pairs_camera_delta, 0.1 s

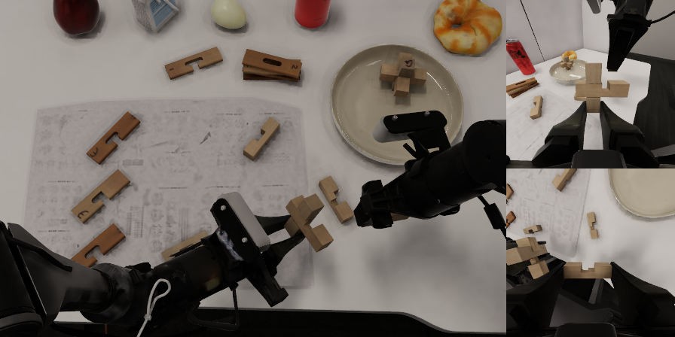R 168 51 753, -32 32 89, 92 -12 38, 69. L 49 80 773, 79 -30 54, 53 78 -34, 19. Camera 859, 1 -37 -93

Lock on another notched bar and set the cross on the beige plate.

R: position x=-5 y=+4 z=+3 rotation rx=-1.2 ry=-1.6 rz=-0.1 grip=-12 | L: position x=+26 y=-9 z=+26 rotation rx=+0.9 ry=-2.9 rz=-5.2 grip=-13
